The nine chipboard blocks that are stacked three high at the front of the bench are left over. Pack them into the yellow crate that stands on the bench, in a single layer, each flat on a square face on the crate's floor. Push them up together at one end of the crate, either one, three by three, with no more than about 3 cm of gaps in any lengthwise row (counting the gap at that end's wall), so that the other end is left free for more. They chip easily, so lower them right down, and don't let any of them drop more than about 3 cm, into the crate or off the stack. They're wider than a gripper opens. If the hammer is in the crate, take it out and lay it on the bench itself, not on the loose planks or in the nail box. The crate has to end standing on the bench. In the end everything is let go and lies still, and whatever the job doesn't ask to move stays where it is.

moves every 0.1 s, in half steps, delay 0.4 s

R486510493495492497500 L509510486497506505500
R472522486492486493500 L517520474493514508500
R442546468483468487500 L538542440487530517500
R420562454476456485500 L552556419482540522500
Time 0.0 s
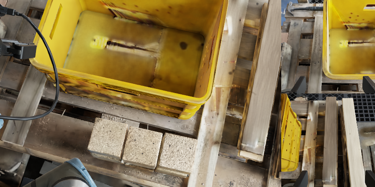C574 R592683290512587548597500476088 L425684332511588546597499478087

R400576445469444482500 L566570399477552528493
R397580443470442484500 L567574397475554526493
R395584442470440486500 L569576395474556522490
R394582440473438488500 L566574393476556520500
R392582440473436490500 L566574393475558518493
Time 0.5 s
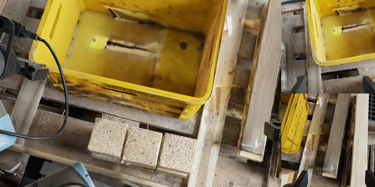C574 R579693283509592538599489502088 L434694318509594534589508455087

R392582440474436492500 L566574393473558516500
R397580443472438496500 L565572397472556512494
R401576444475440497500 L562570400474554510500
R427558459482456500500 L547554426481542506500
R446540471487468499500 L533538447486530503500
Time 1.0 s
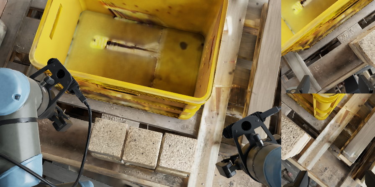C574 R554712269504598520584486552088 L449711294504599512559507419074

R477518489494486499500 L515516476494514501500
R488508494498494500500 L506506488496506501500
hold
hold
hold
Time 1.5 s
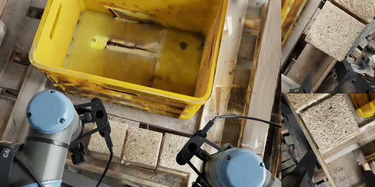C574 R539724260501600507562494578088 L459722278500600497531497405071

hold
R496510501 L502510502
R494518501 L502520500
R488540501 L504542499
R484556502 L506556499
R482570502 L508568498
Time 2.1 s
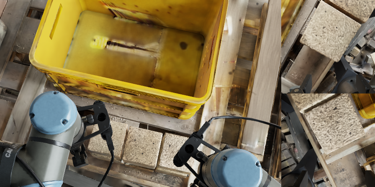C574 R539725260500600507563494578088 L459722278500600496531496405071

R486568501 L506568499
R488564501 L506564499
R490558500 L508560498
R486542503 L516544497
R482528504 L520530496
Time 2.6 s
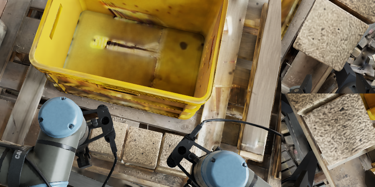C574 R535737261500600507563494578088 L460734278500600496531497405071

R479512505 L523512495
R479506505 L523506493
R482500504 L519502494
R485498505 L516500498
R491496504 L510500500
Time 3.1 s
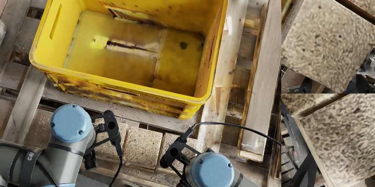C574 R532746261500600507563494578088 L464743278500600496531497405071

R493498504 L508500500
R496498501 L504500499
R496496501
R496496501
R496496501
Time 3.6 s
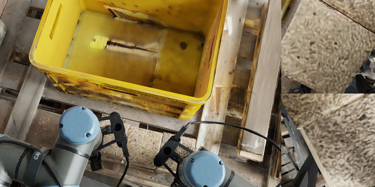C574 R530746262501600507563494578088 L466744277499600496531497405072

R496496501
R496496501
R496496501
R496496501
R496496501
R496496501
R496496501
R496496501
R496496501
R496494501 L504496499
R496490501 L504494499
R497478503 L504480499
R495466503 L504470499
R495448503 L504450501
R494436501 L504442499
R494422501 L504426501
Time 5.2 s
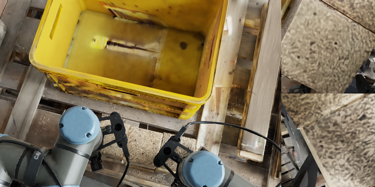C574 R530745262501600507563494578088 L466743277499600496532496405072

R494416501 L504420499
R495412507 L503416505
R494414512 L502418508
R493420524 L500424520
R492422530 L500426529
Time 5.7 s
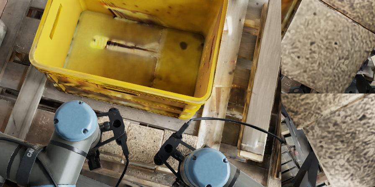C574 R530732262501600507563494577088 L466729277499600496532497405072

R490432547 L498438548
R488440558 L496444556
R486456577 L496458573
R484462585 L494466581
R483476598 L493482596500502498500
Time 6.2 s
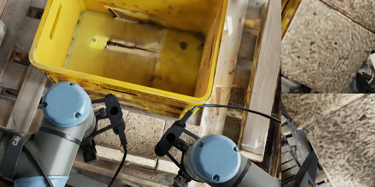C574 R529714267501600507563494578088 L466712282499600496532497405072

R482484602 L492488602
R482492611 L493496608
R480494613500502502500 L494496610
R480494613 L492500610
R478494613 L494498610
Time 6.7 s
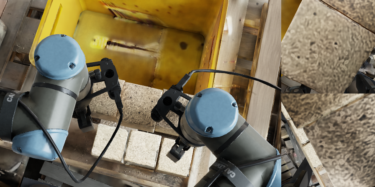C574 R527708286501600506563494578088 L463705301499600496531496405072

R480494613 L494498610
R479496615 L494498612
R478496613 L494500610
R478496613 L494500610
R478494613 L496498610
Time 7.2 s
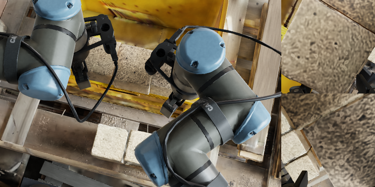C574 R524708311502600506564494577088 L460705327499600496531496405072

R478494613 L496498610
R476494614 L496498610
R476496612 L496500610
R473496610 L495500608502502498500
R477498608 L498502603
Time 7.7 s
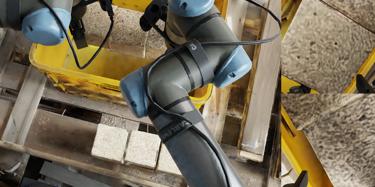C574 R521708337502600506564494577088 L457705352499600496531496405072

R476496594 L497500589
R479496579 L502500573
R479496554 L503498549
R484496536 L507500533
R485496518 L509500514
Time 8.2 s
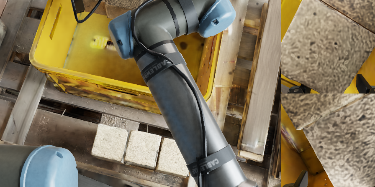C574 R518708361501600506564494577088 L455705376499600497531497405072

R488496509 L511500504
R488496503 L512498497
R488496503 L512498497
R488496503 L512498497
R488496503 L512498497
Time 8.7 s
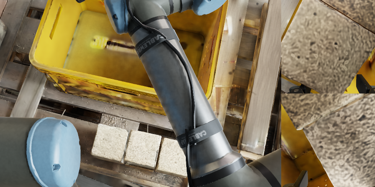C574 R517708368502600506564494577088 L454705384499600497531497405072

R488496503 L512498497
R488496503 L512498497
R488496503 L512498497
R488496503 L512498497
R488496503 L512498497
R488496503 L512498497
R488496503 L512498497
R488502503 L512506497
R488510503 L512512497
R488532503 L512534497
R488546501 L512548497
R488570501 L512574497
R488580501 L512584497
R488596501 L511598495
R488600501 L511602495
R488606501 L512610497
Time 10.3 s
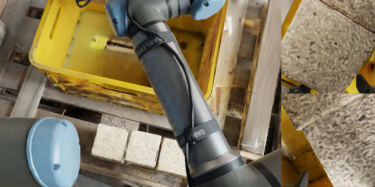C574 R517717368502600506564494577088 L453714384499600496531497405072

R488606501 L512610497
R488606501 L512608497
R488604501 L512606497
R488596501 L512600497
R488590501 L512594497
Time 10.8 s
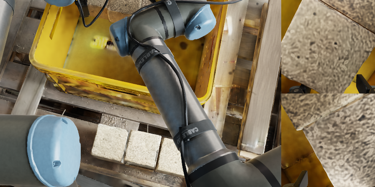C574 R517740368502600506564494577088 L453738384499600497531497405072

R488578503 L512582499
R488572503 L512576499
R489560507 L513564503
R490556510 L513558505
R491546516 L515548511
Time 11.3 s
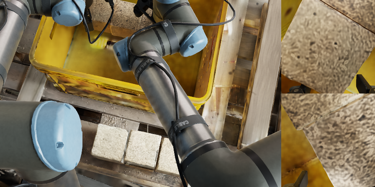C574 R517762368502600506564494577088 L453760384499600497531497405072

R494540518 L517544511
R493532516 L517536511
R491526516 L517530513
R490518512 L514522509
R490512510 L513518505
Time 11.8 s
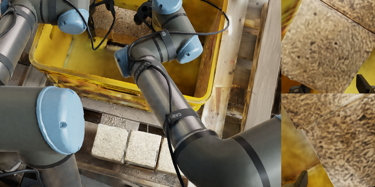C574 R517775370502600506564494577088 L454773386499600496531497405072

R489506507 L512510499
R489502507 L514508497
R489498505 L514504497
R489498505 L514502497
R490498502 L514502497
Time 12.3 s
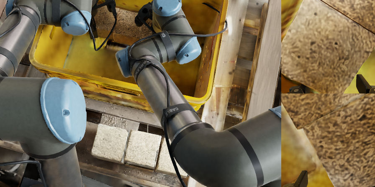C574 R518781372502600506564494577088 L454778388499600497531497405072

R490498502 L514502497
R490498502 L514500497
R490498502 L514500497
R490498502 L514500497
R490498502 L514500497
R490498502 L514500497
R490498502 L514500497
R490498502 L514500497
R490498502 L514500497
R490498502 L514500497
R492496502 L510500498
R496496501 L506500499
R500496500 L500496500
R502496500 L494490501
R500496500 L494466501
R498496502 L495444503
R487496505 L498422500
R475496508 L498412500
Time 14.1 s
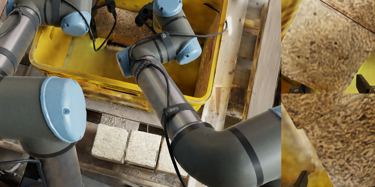C574 R518781372501600506564495577088 L454778387500600496530496405072

R459496511 L502392498
R455498510 L505380497
R455500510 L507372494
R459500509 L509374494
R467500509 L517376486
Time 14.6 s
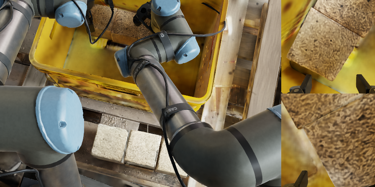C574 R515780373501600506564495577088 L453762388500600496530496405072

R473498506 L525380476
R482498504 L534382468
R486500503 L535384465
R493500504 L532404470
R495500503 L525424476502500500500
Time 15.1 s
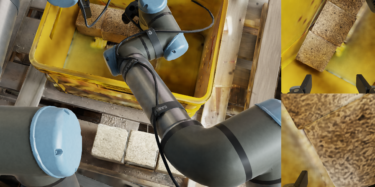C574 R507780374501600507564495577088 L456734385500600496530496405072

R496498501 L513462487
R496498501 L507482494
R496500501
hold
hold
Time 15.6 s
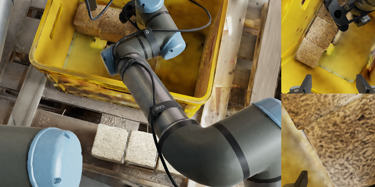C574 R505780375501600506564495577088 L462714379500600497530497405072

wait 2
R503482497 L499498488
R508466492 L499498476
R515420482 L499498457
R518390478 L498498447
R518364471 L498496429
R517358474 L498496418498500500500
R517354474 L498496410
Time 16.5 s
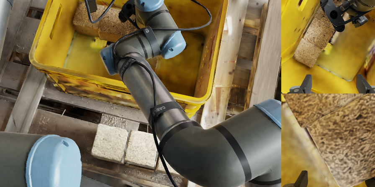C574 R505775374500600507563495577088 L462714375500600497530497405071

R515354474 L498496408
R515354474 L497496404498500500500
R512354473 L497496404
R515362466 L495496405496500501500
R516370460 L495496405
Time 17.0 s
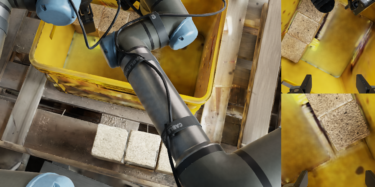C574 R509743367501600506563495577088 L461713357500600496530496405071

R525408429498502500500 L496496407
R530438405496502501500 L497496404498498500500
R537476373494502501495 L497496404
R539488364492502502495 L497496404496498501500
R542498355492502502493 L498498406
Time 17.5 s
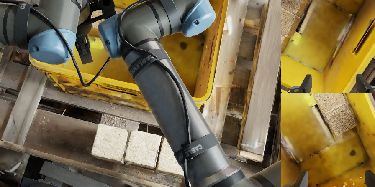C574 R511714359500600506564495577088 L461712335500600495530495405071

R542498357492502500500 L498496406
R544500357492502500495 L496498407498500500500
R544500357492502500500 L496498407
R544500357492502502495 L497514415
R542500355492502502500 L499526420498500500500
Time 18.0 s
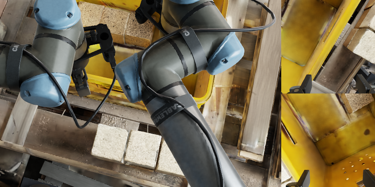C574 R520710329499600501565500576080 L460711314500600493531493405071

R542500357492502502494 L499544431
R542502357492502502500 L498552435
R539522370 L498566445
R535544380496502501500 L497574449
R529582401 L498578455
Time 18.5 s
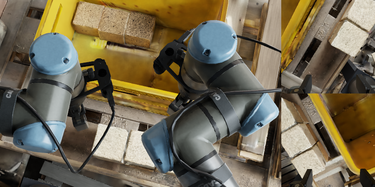C574 R529710296498600495566505575075 L460714294499600492531492405071

R526604416 L498576455
R523620429 L500566463
R520616434 L499558467
R515590449 L501544475
R513564464 L500536480
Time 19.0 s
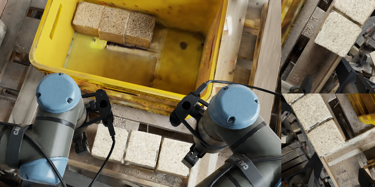C574 R536722271497600492567508574072 L459731283499600492531492405071

R507530484 L500518490
R505514493 L499508496
hold
hold
hold
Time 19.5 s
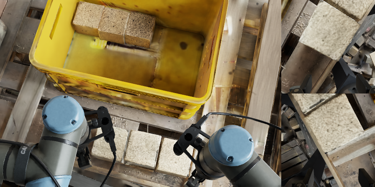C574 R539741260497600492567508574072 L459741277499600492531492405071

hold
R500510500 L502510500
R498520500 L502518502
R490542502 L506540501
R486556503 L506554501
R484566503 L508568500
R488566503 L506566501
R490564502 L508564498
R492560502 L507558496
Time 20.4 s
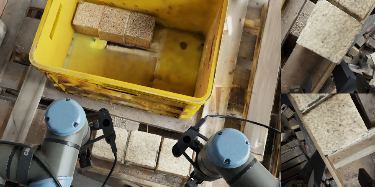C574 R538747261497600492567508574072 L460747277499600492531492405071

R488544503 L513544495
R484532502 L518532496
R478516503 L521516495
R478508503 L521508495
R482502504 L517500494
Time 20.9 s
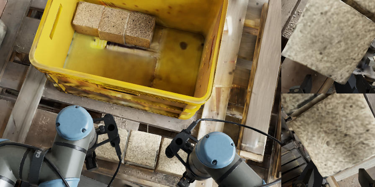C574 R535760262497600492567508574072 L462760277499600492531492405071

R487498505 L514498499
R491498504 L508500500
R492498502 L506500501
R496498501
R496498501
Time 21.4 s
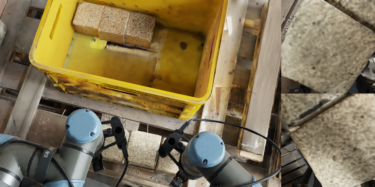C574 R531762262497600492567508574072 L466762276499600491531492405071

R496498501
R496498501
R496498501
R496498501
R496498501
R496498501
R496498501
R496498501
R496498501
R496498501
R496498501
R496496501 L502496500
R496492501 L502492500
R496478501 L502480500
R495468503 L502468502
R495448503 L502450502
R495438503 L504440501
